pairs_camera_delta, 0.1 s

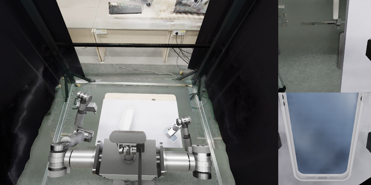R 302 392 1413, -1 55 84, 76 -54 36, 80. L -450 190 1402, 0 57 82, 100 3 -3, 80. Camera 1419, 1 -55 -83

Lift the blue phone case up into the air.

R: position x=-1 y=+2 z=+1 rotation rx=-0.1 ry=-0.5 rz=-0.1 | L: position x=+1 y=-2 z=-1 rotation rx=+0.1 ry=+0.0 rz=-0.1
